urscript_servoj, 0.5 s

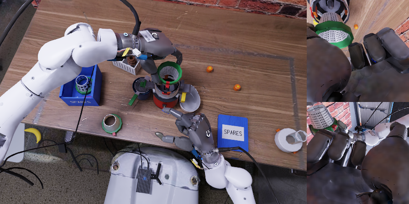R joints -65 -19 -13 -78 -70 64 -57, 359 0 207, 22 98 -3, -72 14 -68, 69, tips -60 -124 233, -59 -205 235, -20 -138 138, 3 -141 131, 16 -149 122. L joints 22 44 37 -107 28 -14 -40, 523 17 215, -9 -15 -99, 87 -48 0, 77, tips -80 129 214, -82 220 214, -36 150 119, -14 155 117, 2 161 108. Camera 187 0 810, 36 6 -93, 17 -99 0
servoj([-1.1393, -0.3242, -0.2262, -1.3600, -1.2161, 1.1243, -0.9942]) # right
rq_move(70) # right
set_thumb([-0.060, -0.124, 0.233]) # right
set_index([-0.059, -0.205, 0.235]) # right
set_middle([-0.020, -0.138, 0.138]) # right
set_ring([0.003, -0.141, 0.131]) # right
set_little([0.016, -0.149, 0.122]) # right
servoj([0.3904, 0.7618, 0.6410, -1.8712, 0.4842, -0.2368, -0.6924]) # left
rq_move(49) # left
set_thumb([-0.080, 0.129, 0.214]) # left
set_index([-0.082, 0.220, 0.214]) # left
set_middle([-0.036, 0.150, 0.119]) # left
set_ring([-0.014, 0.155, 0.117]) # left
set_little([0.002, 0.161, 0.108]) # left

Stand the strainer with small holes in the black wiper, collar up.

servoj([-1.1397, -0.3230, -0.2248, -1.3596, -1.2178, 1.1254, -0.9929]) # right
rq_move(60) # right
set_index([-0.059, -0.204, 0.235]) # right
servoj([0.4041, 0.7534, 0.6637, -1.8229, 0.5111, -0.2674, -0.6487]) # left
rq_move(167) # left
